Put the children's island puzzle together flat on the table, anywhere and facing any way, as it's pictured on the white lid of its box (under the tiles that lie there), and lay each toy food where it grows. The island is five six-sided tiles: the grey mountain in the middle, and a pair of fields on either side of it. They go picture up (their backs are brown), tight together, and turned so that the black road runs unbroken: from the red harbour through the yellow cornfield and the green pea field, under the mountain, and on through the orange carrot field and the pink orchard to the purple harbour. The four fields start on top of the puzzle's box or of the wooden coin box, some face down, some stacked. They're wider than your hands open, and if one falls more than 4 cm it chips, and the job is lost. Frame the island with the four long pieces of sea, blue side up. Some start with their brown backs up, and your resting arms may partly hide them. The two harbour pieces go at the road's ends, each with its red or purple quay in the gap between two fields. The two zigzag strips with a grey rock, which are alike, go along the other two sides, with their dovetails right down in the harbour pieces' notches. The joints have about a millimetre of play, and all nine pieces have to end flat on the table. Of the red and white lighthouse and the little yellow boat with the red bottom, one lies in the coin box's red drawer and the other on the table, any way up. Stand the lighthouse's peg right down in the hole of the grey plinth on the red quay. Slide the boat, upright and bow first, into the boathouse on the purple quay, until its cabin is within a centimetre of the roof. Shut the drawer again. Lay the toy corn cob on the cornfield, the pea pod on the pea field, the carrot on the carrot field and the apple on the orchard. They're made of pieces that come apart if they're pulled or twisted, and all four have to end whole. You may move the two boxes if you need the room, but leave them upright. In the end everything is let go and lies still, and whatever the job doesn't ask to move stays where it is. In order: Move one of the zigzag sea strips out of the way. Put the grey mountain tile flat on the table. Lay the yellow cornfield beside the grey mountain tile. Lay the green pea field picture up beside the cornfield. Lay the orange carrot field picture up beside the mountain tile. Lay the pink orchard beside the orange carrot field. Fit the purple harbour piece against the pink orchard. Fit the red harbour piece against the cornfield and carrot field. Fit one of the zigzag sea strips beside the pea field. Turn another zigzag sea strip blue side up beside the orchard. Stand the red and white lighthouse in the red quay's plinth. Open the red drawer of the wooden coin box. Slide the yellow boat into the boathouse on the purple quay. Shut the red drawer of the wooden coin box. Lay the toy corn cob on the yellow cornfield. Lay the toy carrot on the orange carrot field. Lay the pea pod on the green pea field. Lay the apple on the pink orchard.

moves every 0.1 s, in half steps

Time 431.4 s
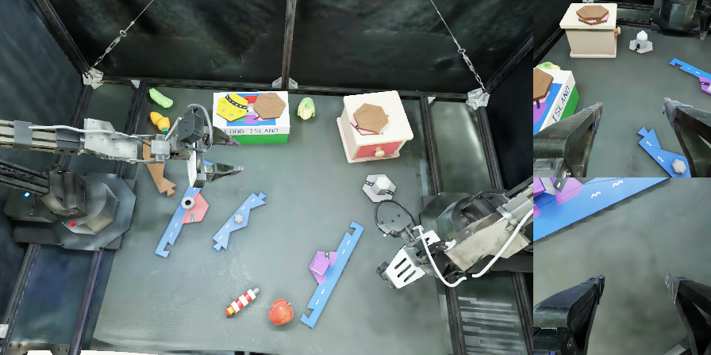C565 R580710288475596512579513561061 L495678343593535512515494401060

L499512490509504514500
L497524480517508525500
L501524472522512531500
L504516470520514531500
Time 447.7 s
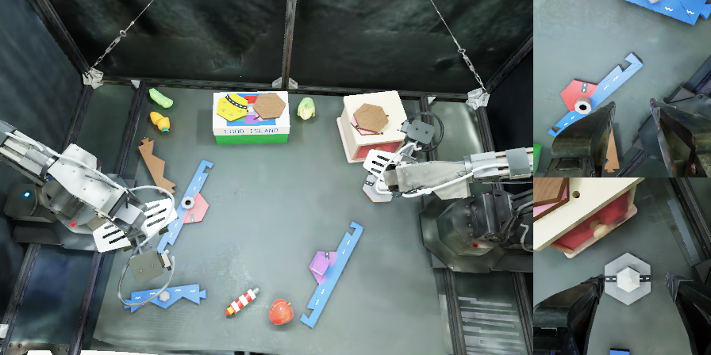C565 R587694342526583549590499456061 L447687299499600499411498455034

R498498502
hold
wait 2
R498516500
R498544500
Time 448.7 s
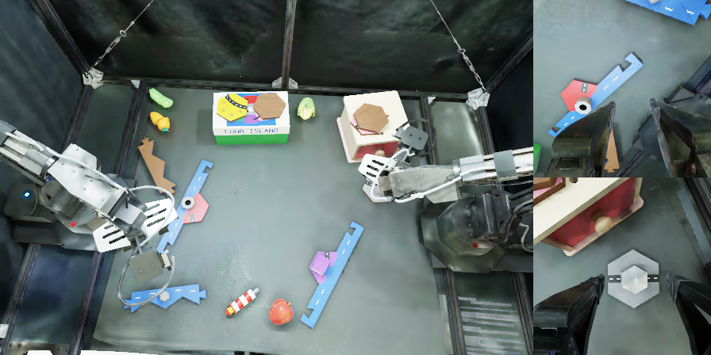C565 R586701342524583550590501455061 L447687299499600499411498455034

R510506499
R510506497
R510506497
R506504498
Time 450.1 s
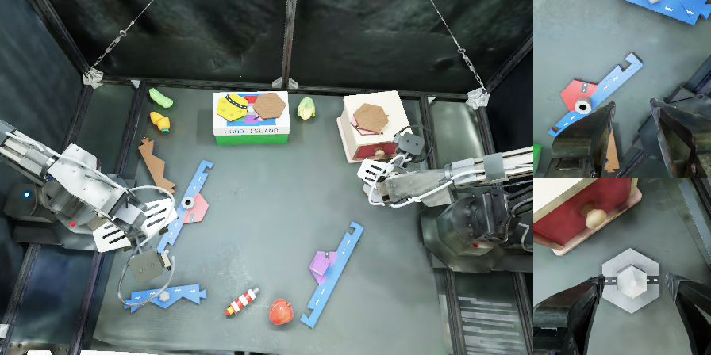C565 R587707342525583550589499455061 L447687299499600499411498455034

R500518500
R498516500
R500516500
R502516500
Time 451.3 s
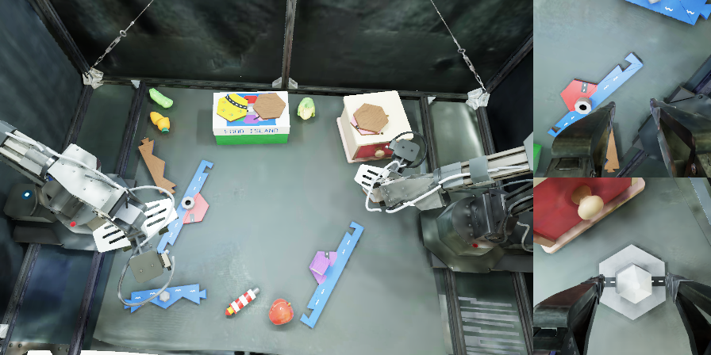C565 R587714342525583550589500455061 L447687299499600499411498455034

R500510500
R502508500
R502506500
R500506500
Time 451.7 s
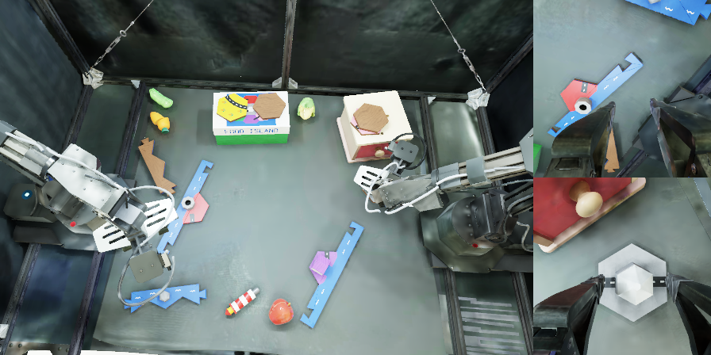C565 R587715342525583550589500455061 L447687299499600499411498455034

R502508500
R502508498
R502506500
hold
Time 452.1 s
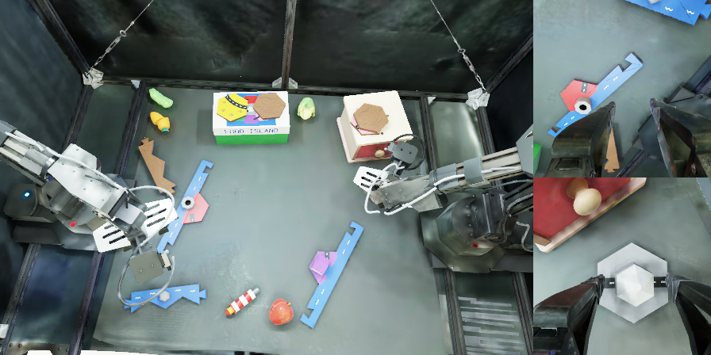C565 R587716342525583550589500455061 L447687299499600499411498455034

hold
hold
hold
R500500500500500500460
R500500500500500500460
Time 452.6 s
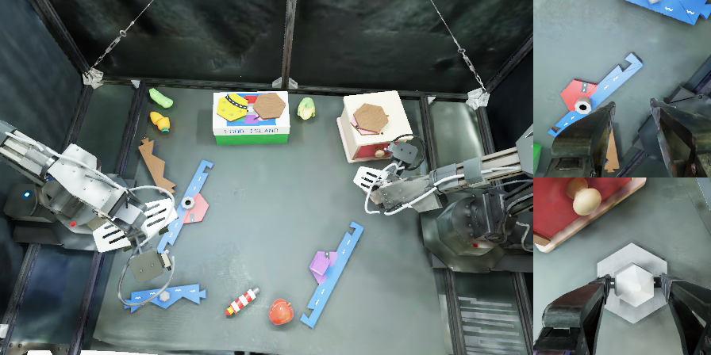C565 R587716342525583550589499455043 L447687299499600499411498455034

R500500500500500500460
R500500500500500500463
R500500500500500500463
R500500500500500500463
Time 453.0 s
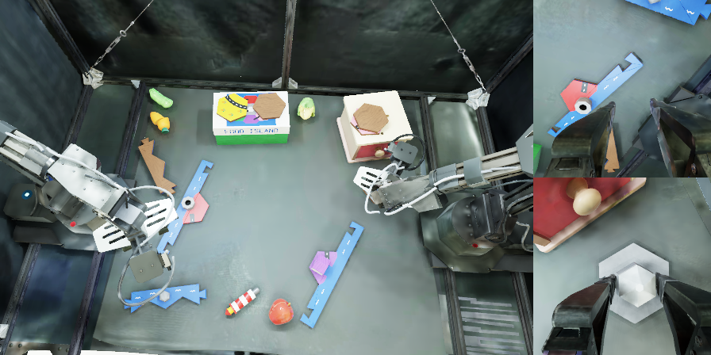C565 R587716342525583550589500455038 L447687299499600499411498455034

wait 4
R496478498
R494456498
R480460495500496502490
R464474494500490504490
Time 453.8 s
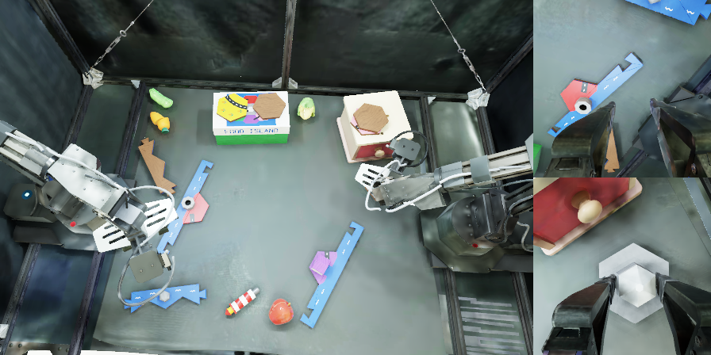C565 R587712342526582550589498455038 L447687299499600499411498455034

R457486490500484504490
R455488490500482502490
R456490492500482502490
R466492494500488502490
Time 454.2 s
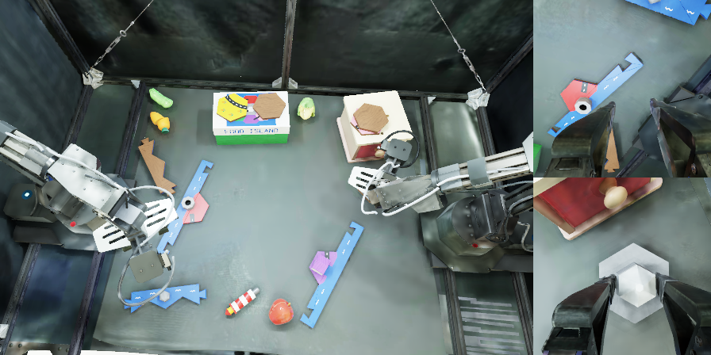C565 R581711341522583552593499462038 L447687299499600499411498455034

R464494494500488502490
R460496492500486502490
R455496490500484502490
R453496488500482502490
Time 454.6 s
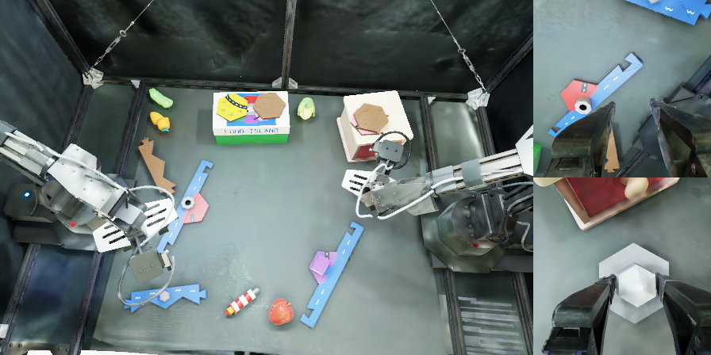C565 R576711340519583553595499468038 L447687299499600499411498455034

R453494490500482502490
R451494491500482502490
R459494490498486502490
R459494490500486502490
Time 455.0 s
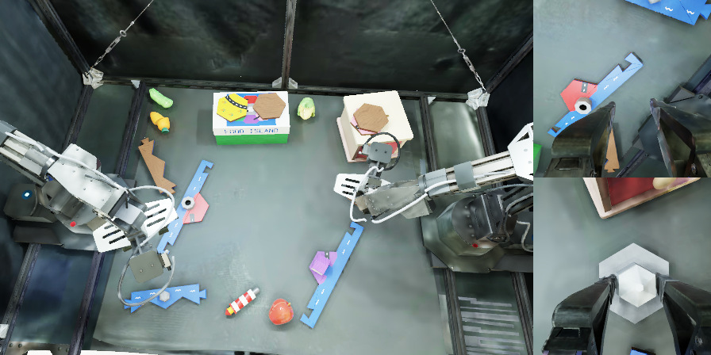C565 R571711339515583554597499476038 L447687299499600499411498455034

R457494490500484502490
R453494488500484502490
R451494489498484502490
R451494489500484504490
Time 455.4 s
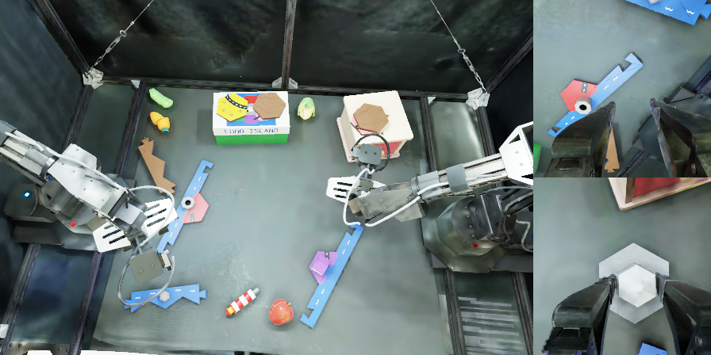C565 R565711338511583555599498483038 L447687299499600499411498455034

R451494489500482504490
R457494490500484504490
R459494490500486502490
R457492490500484502490
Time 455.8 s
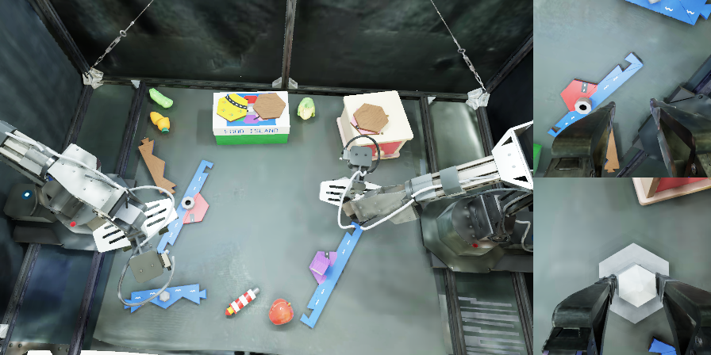C565 R560711337507583556600498490038 L447687299499600499411498455034

R451492487500482504490
R451492489500482504490
R451492489498484504490
R451492489498484504490
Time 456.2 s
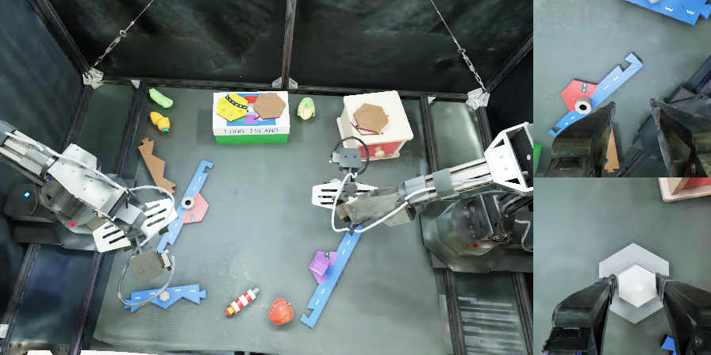C565 R554712336502583556600498498038 L447687299499600499411498455034

R457490488500486504490
R457490488500486504490
R455490488500484502490
R453490486500482504490
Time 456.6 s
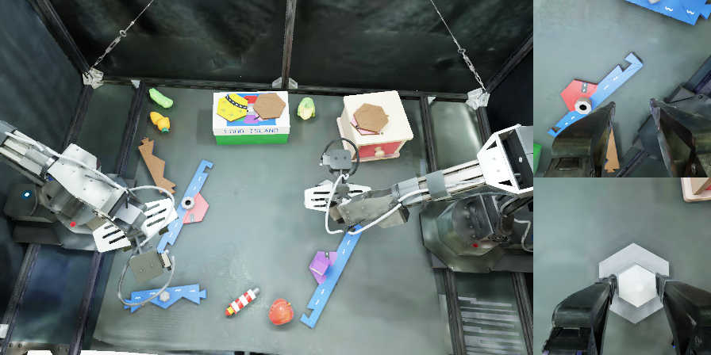C565 R549712336499583556600498505038 L447687299499600499411498455034

R451490487500482504490
R449488487500482504490
R451490487500484504490
R457488488500486504490
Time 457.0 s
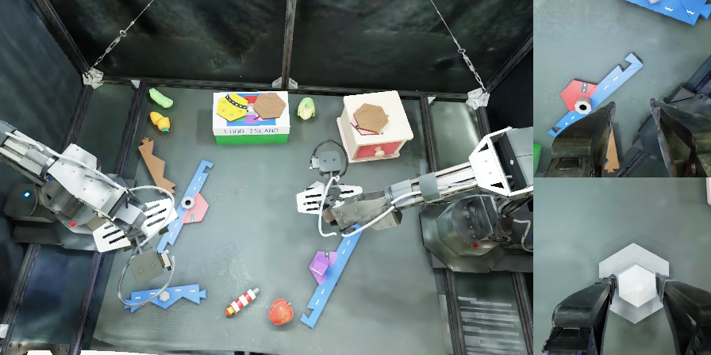C565 R543712334494583556599498513038 L447687299499600499411498455034

R455488486498486504490
R453488486500484504490
R451488487500484504490
R451488485500482504490
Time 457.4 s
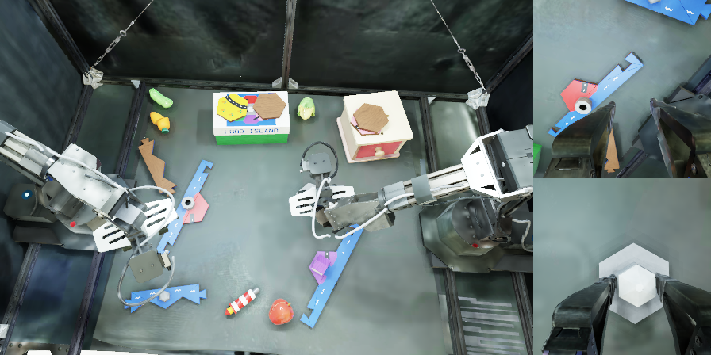C565 R538712333491583555598497520038 L447687299499600499411498455034

R449486485498482506490
R449486485498484506490
R455486486500486506490
R457486486500486504490
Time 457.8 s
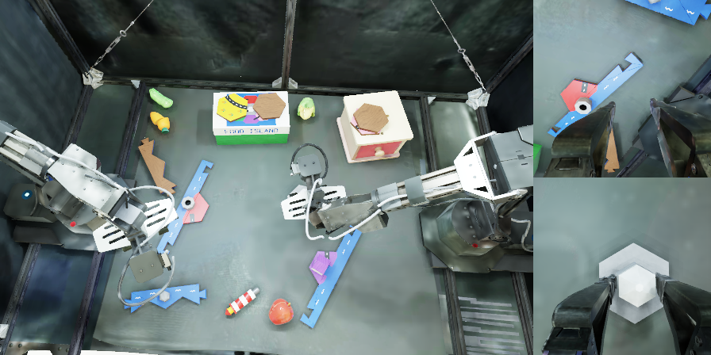C565 R533712332487583554596498527038 L447687299499600499411498455034

R453484486500484504490
R449484485500482506490
R449484485498484506490
R449484485498484506490
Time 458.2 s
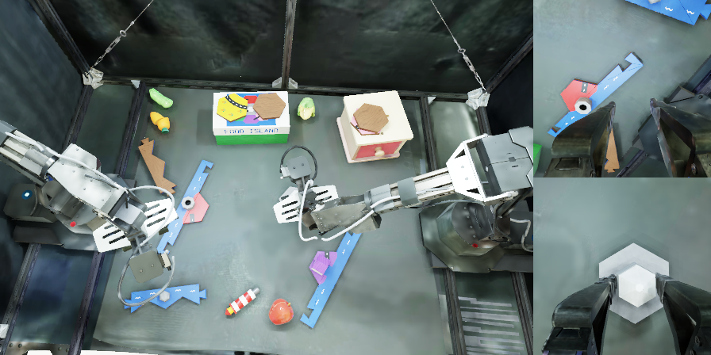C565 R527713331483583552594497535038 L447687299499600499411498455034

R449482485498484506490
R457484486500486506490
R457484486500486506490
R455484486500484506490
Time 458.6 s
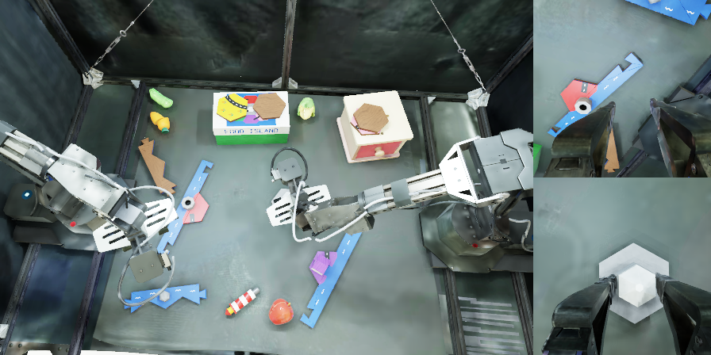C565 R522713330479583551591498541038 L447687299499600499411498455034

R455482484498484506490
R457482484498486506490
R459482486498486506490
R461482488498488506490
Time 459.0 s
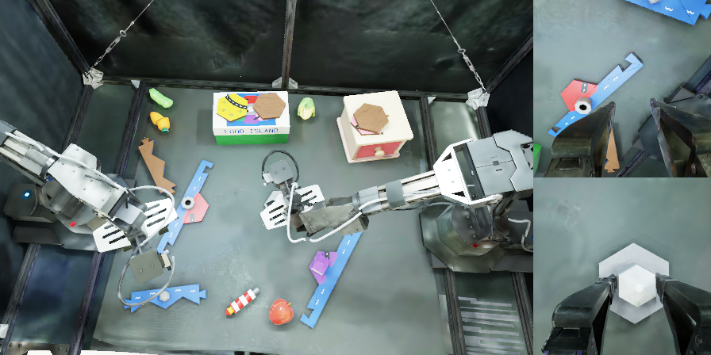C565 R517713329475584549588498548038 L447687299499600499411498455034

R463482488498488506490
R465482490500490506490
R469480490500492506490
R474484491500494506490
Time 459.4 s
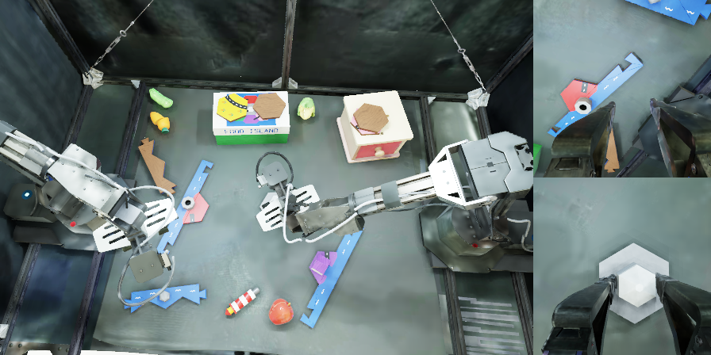C565 R515714329474584548586497551038 L447687299499600499411498455034

R478486493498496506490
R480490493498496506490
R480488491500496506490
R480488493500496506490
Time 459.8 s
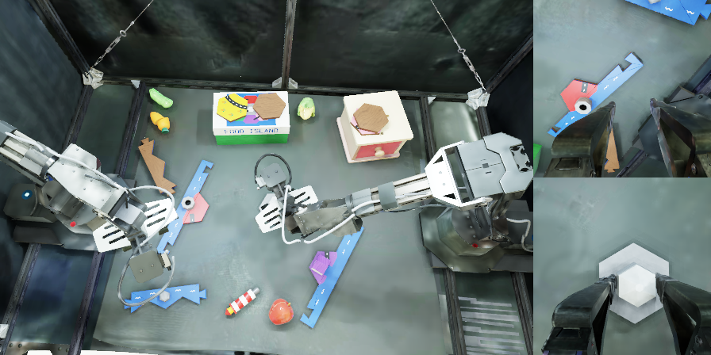C565 R514716328474584548585497552038 L447687299499600499411498455034

R480488493500496508490
R480488493498498508490
R482490493498498506490
R482490493498498506490
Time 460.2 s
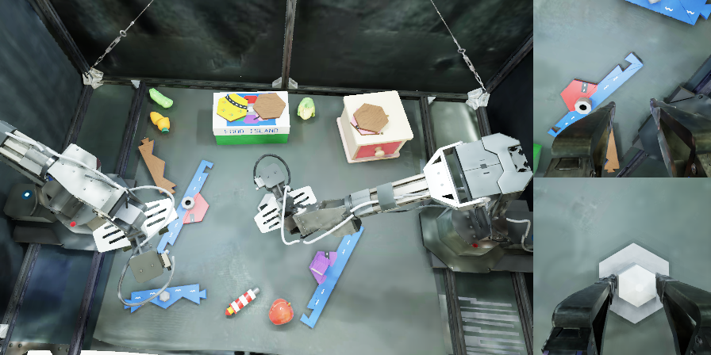C565 R513716328473583548585498552038 L447687299499600499411498455034

R481494491
R483494491
R488498493
R488498493
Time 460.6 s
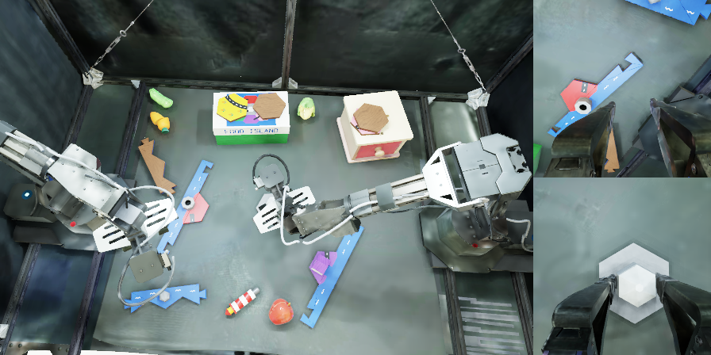C565 R512716328472583548585499553038 L447687299499600499411498455034

R490500493
R490502493
R492502492498498502514
R492502492498498502514
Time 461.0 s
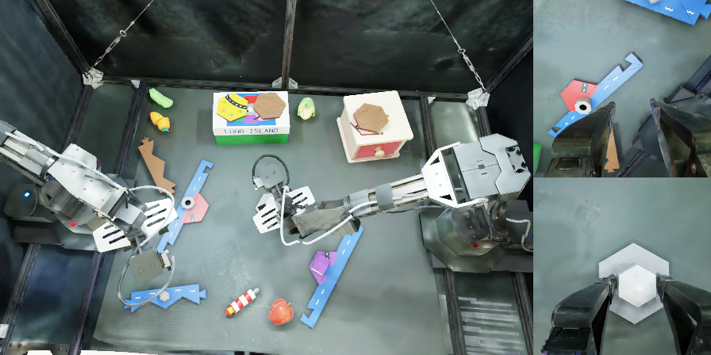C565 R512717328472583548585498553043 L447687299499600499411498455034

R492500492498498502512
R490488493
R490486495
R490488495
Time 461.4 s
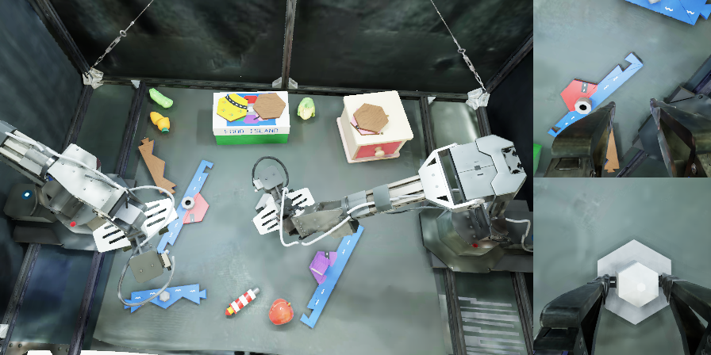C565 R512718328472584547585498553050 L447687299499600499411498455034

R492488494
R492488496
R492488496
R496490498
